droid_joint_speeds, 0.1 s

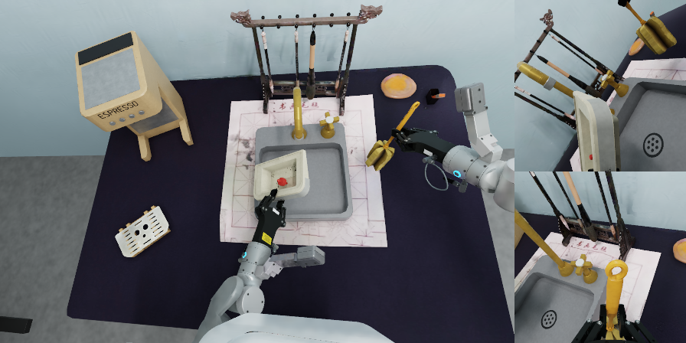R joints 19 76 -28 -114 91 29 -5, 488 -219 220, 67 50 -54, 43 -86 -26, 12. L joints 32 21 37 -130 49 31 8, 340 69 144, 94 -22 -26, -34 -59 -73, 23. Camera 156 -4 860, 33 17 -93, 7 -99 -16

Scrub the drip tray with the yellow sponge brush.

[0.13, 0.04, -0.09, 0.21, -0.54, 0.24, 0.39, 1.00, -0.13, 0.22, 0.11, -0.05, 0.33, 0.16, -0.31, 1.00]
